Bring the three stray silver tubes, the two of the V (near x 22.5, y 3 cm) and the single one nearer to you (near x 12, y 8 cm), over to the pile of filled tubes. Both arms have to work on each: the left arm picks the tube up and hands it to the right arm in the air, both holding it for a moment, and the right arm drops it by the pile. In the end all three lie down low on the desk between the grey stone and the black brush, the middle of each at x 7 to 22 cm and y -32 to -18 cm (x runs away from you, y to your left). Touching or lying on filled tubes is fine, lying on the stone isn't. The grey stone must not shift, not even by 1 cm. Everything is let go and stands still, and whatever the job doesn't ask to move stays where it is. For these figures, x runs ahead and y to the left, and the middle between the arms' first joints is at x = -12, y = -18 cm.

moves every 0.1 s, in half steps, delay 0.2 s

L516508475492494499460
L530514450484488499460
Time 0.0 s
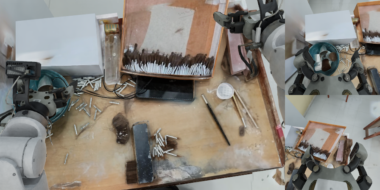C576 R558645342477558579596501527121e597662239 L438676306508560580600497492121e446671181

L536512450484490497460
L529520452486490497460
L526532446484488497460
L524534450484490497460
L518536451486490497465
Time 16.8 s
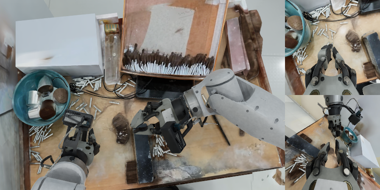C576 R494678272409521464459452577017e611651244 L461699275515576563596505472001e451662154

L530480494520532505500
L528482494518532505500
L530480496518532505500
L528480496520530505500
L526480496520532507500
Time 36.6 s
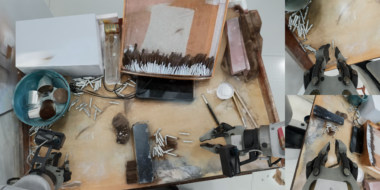C576 R540691265413550501482468593016e644618219 L442708252511594531597496476014e403639159

L504508506
L502506504
L502508500e491494507
L500508502e491492507
L500506498
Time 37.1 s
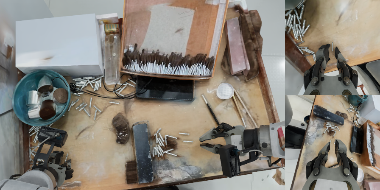C576 R540691265413550501482468593016e644618219 L442710253512595530597495476014e403641161

L500506498498500500487
L500506496498500500487
L500506494498500500495
L500504494
L500504494
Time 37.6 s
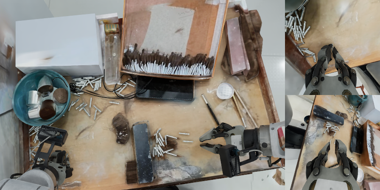C576 R540691265413550501482468593016e644619220 L442710254512594531597496476001e402639162

L500504494
L500504494
L500504494
L500504494
L500504494
L500504494
L500504494
L500504494
L500504494
R483492507502496504500 L500496496502504500500
R465484512502494506500 L502486496504508500500
R455480519504492506500 L518476503514518499500
R453478519504492506500 L533470512524528498500
R452480521501492508500 L539472513526530500500
R453480519501490508500 L543472515526528500500
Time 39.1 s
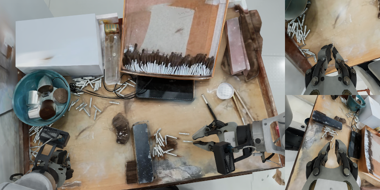C576 R533687267411546497479466592016e641623224 L446706255517591538593498464001e400636160

R453480519503490508500 L549472516526530498500
R453480519503490508500 L551474516526530498500
R453482517503490508500 L553474518526530500500
R451482515503490508500 L555472518524530500500
R449484512503490508500 L555470522526530498500
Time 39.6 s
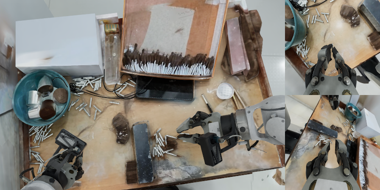C576 R523683271409541490474464590016e637629231 L456700261528581552583508444001e399632159

R449486512503488508500 L554468524528530498500
R449486510503486508500 L551474522526530500500
R449486512503488510500 L551474522526530500500
R447490508503486510500 L546474523526530500500
R450494504503486510500 L543476521526528500500
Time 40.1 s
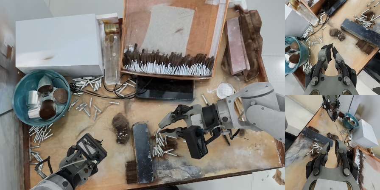C576 R510679273408533480468460586016e628635240 L472691267545565561563525426001e398633162

R466498502504492506500 L525486514516516499500e505512508
R472502500502492506500 L521490510512516499500
R472502498502490506500 L525486512516518499500
R470502498502490506500 L521486514516516499500
R478502498502494504500 L515490509510510499500
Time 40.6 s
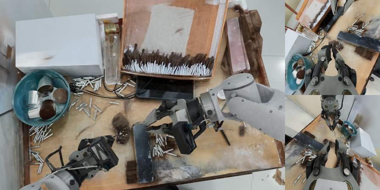C576 R501677274408526472463456582016e621639245 L481686271557554561548538421001e398636165

R484504499502494502500 L512492507510510499500
R486506497502494504500 L514492505510512499500
R484506497502494504500 L510494507510510501500
R484506497502494502500 L510492507510510501500
R484504497502494502500 L512492505508510501500
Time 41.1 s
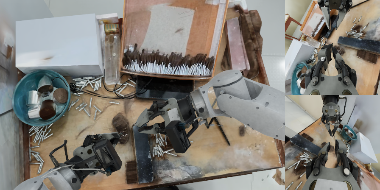C576 R497677273408523468461454579016e616641248 L484684272563549560542544420001e398637168

R486504497502496504500 L510492505508508501500
R492506497 L506494504506506498500
R496506500e497492508
R498506498e499490508
hold
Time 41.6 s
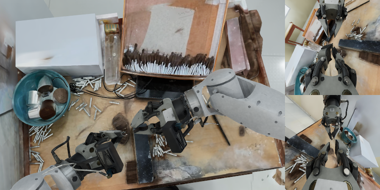C576 R494678272409520465459452578016e613642250 L487683273567545559537549421001e398638169

hold
hold
hold
R492506499
R484508497
R480506493
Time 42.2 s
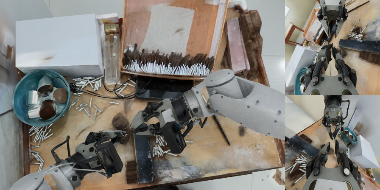C576 R494678272409521465459452578016e612641251 L487683273567545559536549421001e398638169

R483506491
R484506493
R488506495
R488506495
R488506493
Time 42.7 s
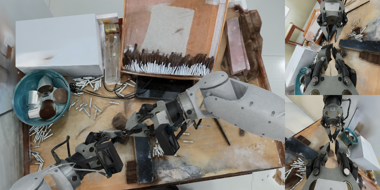C576 R490679271409521465459452577016e610643252 L487683273567545559536549421001e398638169

R490504493500500500484
R496502496500500500484
R498500498500498500493
hold
hold
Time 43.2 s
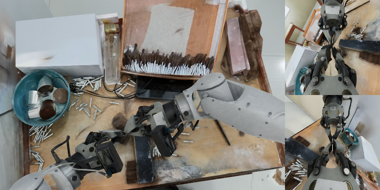C576 R489680271409521465459452578002e609643252 L487683273567545559536549421001e398638169

hold
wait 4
L500500498500500500516
L500500498500500500516
R530498504498506496500 L498498498500500500512
R559496510499512490500 L496494498
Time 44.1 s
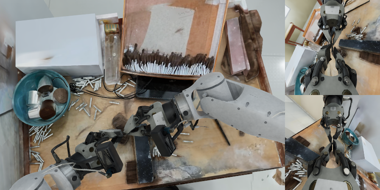C576 R488680270409521464459452577002e610643252 L487683273567545559536549421009e397638169

R579496518497516488500 L496494500
R553498512499510492500 L498496500
R552506502499512492500 L498496500
R563508492499514492500 L498496498
R579512492497516490500 L496496498
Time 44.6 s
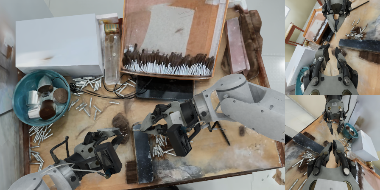C576 R501679271408527472462455581002e621638246 L486682273568545558536549421016e397637169

R554510496497510492500
R551514490499510492500
R557520482499514490500 L498496500
R572526477497516488500 L498494500
R549520481497510492500
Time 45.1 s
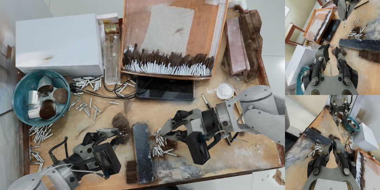C576 R515681269408533481468459585002e631632237 L486682273568545559536549421016e396636169

R545526481497512492500 L498498500
R550534475497514490500 L498498500
R561546466495516486500 L498498498
R542530477497512490500 L498498498
R531540480497514488500 L498498500
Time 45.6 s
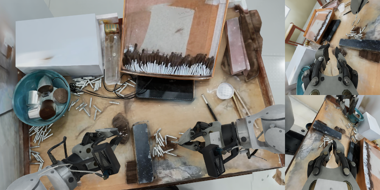C576 R527688263409541491475463589002e639626228 L485681272567545559536549421016e396635169

R529556482497518486500 L498496500
R534568474493520483500 L498496500
R521546483495512490500 L496496498
R509524491 L496496498
R504510500500500500516 L496496498
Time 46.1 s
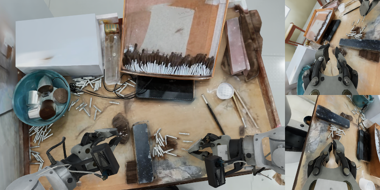C576 R533699259413549501482467593002e642624222 L485680272568545559536549421016e395634169

R504506498500500500516 L496494498
R528484502498502500512 L496496500
R552466506 L498496500
R561460512 L498498500
R545472511 L498498498
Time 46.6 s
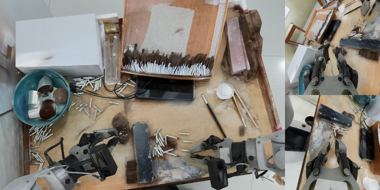C576 R538697258413549500482468593016e643621220 L484679272568545559536549421016e395633169

R537478509
R534476506
R533478510 L498498500
R528482508
R524486508
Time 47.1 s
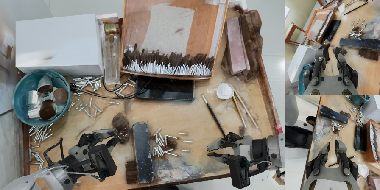C576 R546691259413549500483468593016e646613215 L484679272567545559536549421016e394632169

R518488505
R516490505
R516490503 L500498500
R516490505
R516490505
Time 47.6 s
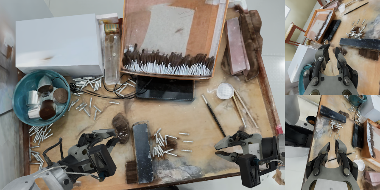C576 R550688260413549501483468593016e647610213 L483679272568545559536549421016e394632169

R512492505
R508496503
R504500502
hold
hold
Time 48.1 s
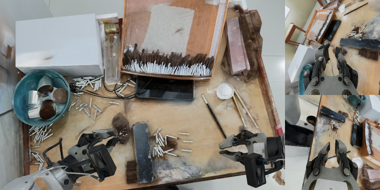C576 R552686260413549501483468593016e647608212 L483679272568545559536549421016e394632169

hold
hold
hold
hold
hold
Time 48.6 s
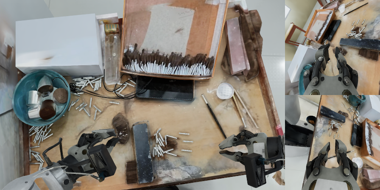C576 R552686260413549501483468593016e647608211 L483679272568545559536549421016e394632169

hold
hold
hold
hold
hold
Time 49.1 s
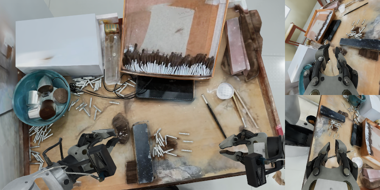C576 R552686261413549501483468593016e647608211 L483679272568545559536549421016e394632169

done
